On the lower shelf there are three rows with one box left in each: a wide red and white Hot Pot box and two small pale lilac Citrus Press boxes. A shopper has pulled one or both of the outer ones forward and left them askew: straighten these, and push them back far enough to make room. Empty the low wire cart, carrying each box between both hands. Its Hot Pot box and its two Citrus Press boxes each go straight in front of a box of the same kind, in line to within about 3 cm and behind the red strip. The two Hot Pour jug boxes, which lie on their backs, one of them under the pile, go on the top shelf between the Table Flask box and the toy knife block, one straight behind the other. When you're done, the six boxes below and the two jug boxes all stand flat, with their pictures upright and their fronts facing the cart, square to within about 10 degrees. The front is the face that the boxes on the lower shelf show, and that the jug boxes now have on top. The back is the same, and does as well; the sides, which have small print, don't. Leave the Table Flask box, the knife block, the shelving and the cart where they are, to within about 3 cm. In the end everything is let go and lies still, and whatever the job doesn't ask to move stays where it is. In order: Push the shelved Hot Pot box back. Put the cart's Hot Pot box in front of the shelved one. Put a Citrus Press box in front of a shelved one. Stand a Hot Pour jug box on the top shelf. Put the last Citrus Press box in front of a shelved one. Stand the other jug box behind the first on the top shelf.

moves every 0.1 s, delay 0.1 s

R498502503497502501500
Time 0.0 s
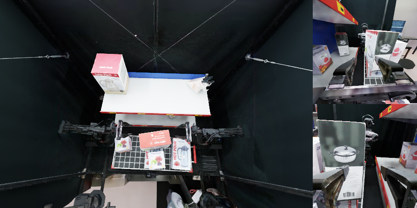C565 R540740304400498500500505400056 L458740307600495499499493400055

R495504506494503502500
R496513516492508502500
R497521525492513502500
R499516521494510501500
R502519522494512500500
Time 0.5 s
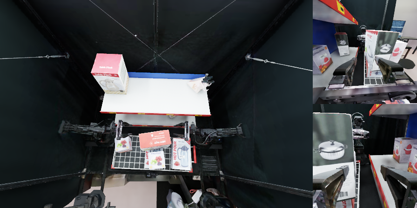C565 R539747311401497514486496401056 L458740307600495499499493400055

R505523526495515499500
R505520523495513499500
R507521523494514498500
R510525526494517497500
R508518517496513498500
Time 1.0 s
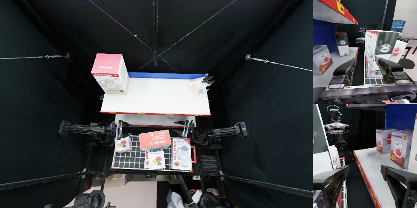C565 R542757322407502536464490407056 L458740307600495499499493400055

R510518517496514497500
R513521521496516496500
R516524524495519494500
R518523524495520494500
R519521521495520493500
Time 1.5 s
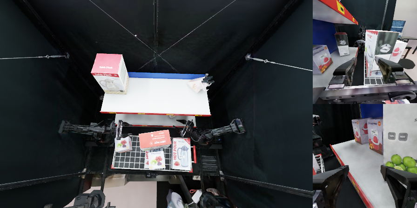C565 R547766331418511557442488419056 L458740307600495499499493400055

R520519519496520493500
R520516518496520493500
R519513517496520494500
R511506511498513497500
R509504509498511497500
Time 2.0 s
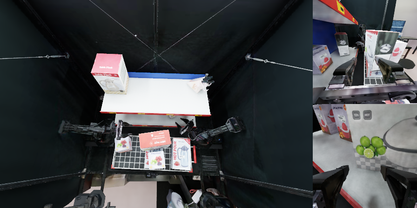C565 R556775339441524577419492441056 L458740307600495499499493400055

R509504509498512497500
R509503509498512497500
R506501506499508498500
R504500505499506499500
R504500506500506499500
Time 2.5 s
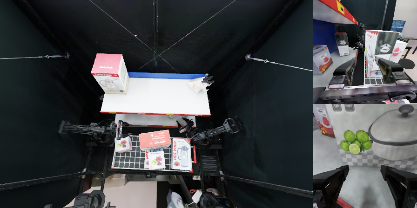C565 R560777342453528584412495452056 L458740307600495499499493400055

R505499507500507499500
R505499508500507499500
R504499507500507499500
R504499507499507499500
R503498505500505500500
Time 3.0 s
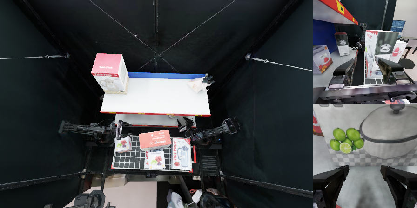C565 R563779344463530588408498462056 L458740307600495499499493400055

R501497504
R499497502
R499497501
R499496501
R499496501
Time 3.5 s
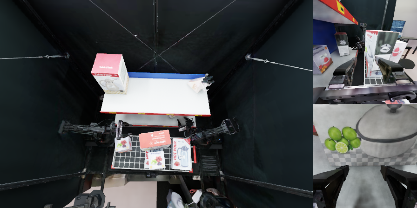C565 R563779345465530589407499463056 L458740307600495499499493400055

R498496501
R499497501
R499498500
hold
hold
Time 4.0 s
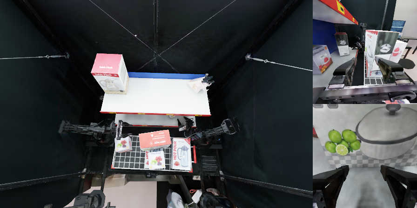C565 R563778345465530589407498464056 L458740307600495499499493400055

hold
R496500507
R493500516
R494502522500502500500
R494503522500503499500
R493502522499508499500
R493502525499513499500
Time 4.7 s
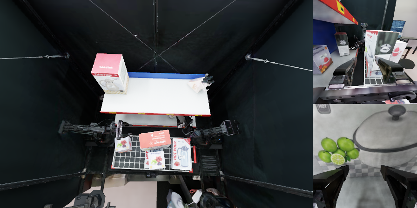C565 R559778354470530591405497470056 L458740307600495499499493400055

R494502529499517499500
R496502531499519499500
R499501522499513499500
R500502519499512499500
R499501519499512499500
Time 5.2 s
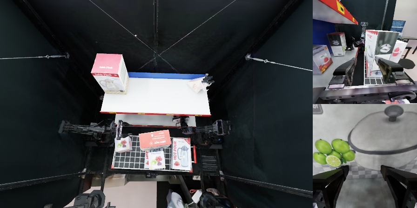C565 R557778363487531594401497488056 L458740307600495499499493400055

R500501520500512499500
R502501516500509499500
R503501513500507499500
R503501512499505499500
R503500512499504499500
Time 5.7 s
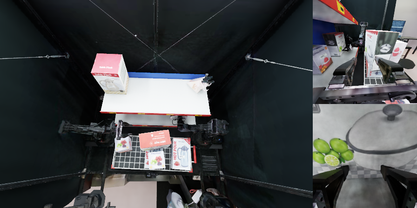C565 R556778369498531595400497499056 L458740307600495499499493400055

R504500511499503499500
R504501511499503499500
R503501511500503499500
R503501509
R503500506
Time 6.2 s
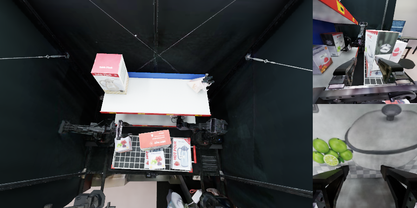C565 R556779373501531595400497502056 L458740307600495499499493400055

R503500504
R503500503
R503500503
R503500503
R502500502
R502500501
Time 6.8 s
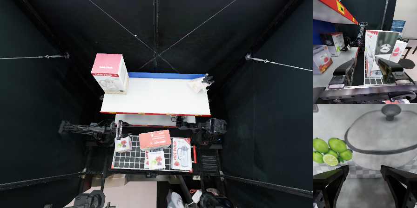C565 R556779374502531595400498503056 L458740307600495499499493400055

hold
hold
R499500492499500501500 L501499498501500499500
R497500484499499501500 L502497496502501499500
R493497477498495503500 L504496491504502498500
R488496471497490505500 L506495487506503497500
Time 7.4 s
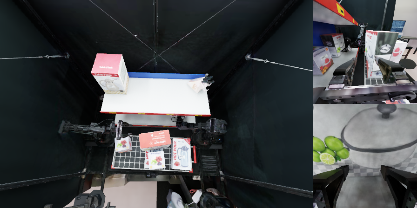C565 R557779371503533594400497504056 L459739307600494499499497400055

R487495468494485508500 L507495486508503496500
R487495467492482511500 L507496487509502497500
R487495468491480512500 L506499489509500498500
R486496468491480511500 L506500490508500498500
R486496468491479511500 L505500490507500498500
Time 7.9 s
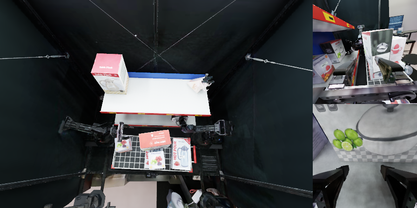C565 R552776359473542587404479481056 L461739301599490496498514401055

R486496467491479511500 L504502491508499499500
R486496466492479511500 L503502489509499499500
R487496465492478510500 L502503489508499500500
R487496464492478510500 L502504489508498500500
R488495464492478510500 L501504489508498500500
